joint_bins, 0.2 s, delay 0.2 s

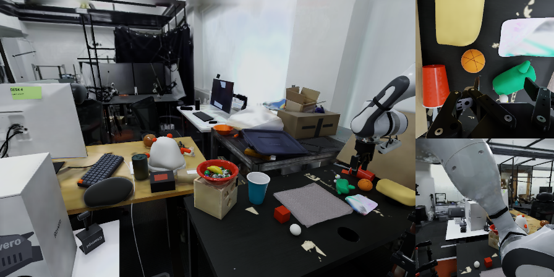R joints -51 54 1 -95 -11 151 -31, 422 -513 114, -3 -6 -100, 21 98 -7, 79. Camera 239 595 597, 72 -60 -35, -64 -77 0

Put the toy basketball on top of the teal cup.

125 131 126 133 138 126 114 229
